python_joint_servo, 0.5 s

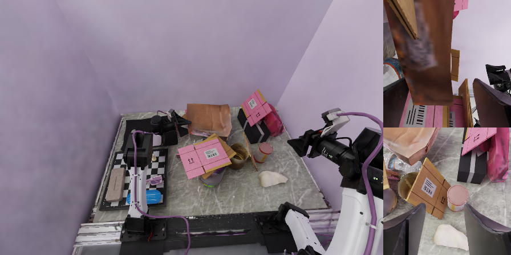R joints -31 46 73 -55 -44 -21, 220 -312 346, 90 26 -34, 28 -96 0, 48. L joints -6 140 84 56 69 -90, 490 80 125, 26 -96 1, -1 1 100, 78. Camera -82 72 826, 63 -1 -78, -5 -100 -3
right.servo_j([-0.547, 0.801, 1.265, -0.963, -0.771, -0.358])
right.gripper.move(0.048)
left.servo_j([-0.101, 2.436, 1.460, 0.972, 1.197, -1.570])
left.gripper.move(0.078)

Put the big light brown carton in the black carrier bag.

right.servo_j([-0.547, 0.801, 1.265, -0.963, -0.770, -0.358])
left.servo_j([-0.101, 2.430, 1.460, 0.966, 1.197, -1.569])
left.gripper.move(0.000)
